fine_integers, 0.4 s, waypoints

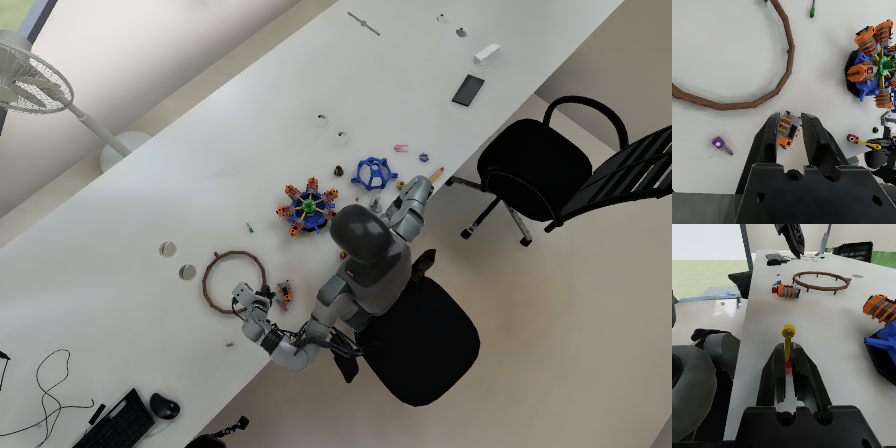R 103 -7 53, 12 95 -28, 99 -13 0, 5. L 185 286 108, 47 -36 -81, 2 -91 41, 23. Camera -76 196 1235, 23 -20 -95, -68 -74 -1
10305,-704,5322,-15239,-13377,-11426,524,18509,28554,10766,26489,1752,6495,2320

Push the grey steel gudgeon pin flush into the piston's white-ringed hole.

10310,-708,5309,-15234,-13387,-11409,0,16204,35686,7976,28277,6907,8661,2194
